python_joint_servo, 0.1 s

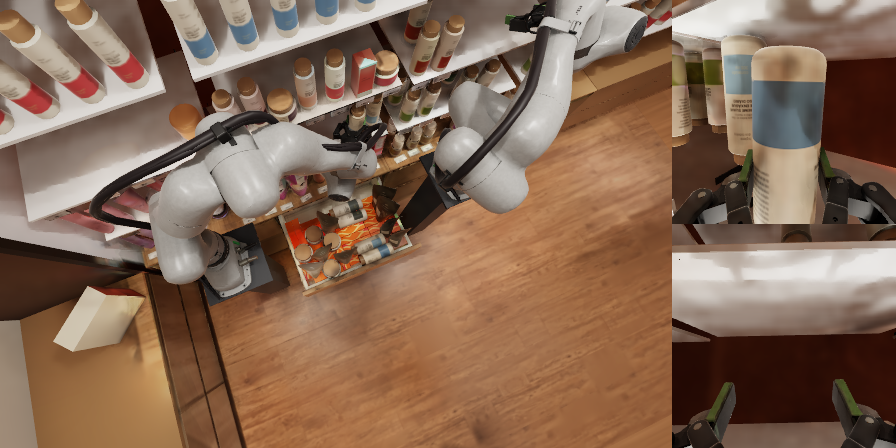R joints -55 -75 -17 -173 41 122 102, 246 -680 393, 85 0 -53, -1 100 -1, 91. L joints -93 33 12 -120 123 121 18, 260 -170 125, 81 -56 -17, 56 83 -4, 58. Camera -318 148 1120, 23 -9 -97, -38 -92 -1
right.servo_j([-0.967, -1.312, -0.290, -3.018, 0.714, 2.124, 1.784])
right.gripper.move(0.091)
left.servo_j([-1.625, 0.583, 0.212, -2.101, 2.151, 2.119, 0.309])
left.gripper.move(0.058)

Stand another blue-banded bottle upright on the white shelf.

left.servo_j([-1.589, 0.658, 0.216, -2.011, 2.184, 2.164, 0.279])
left.gripper.move(0.019)
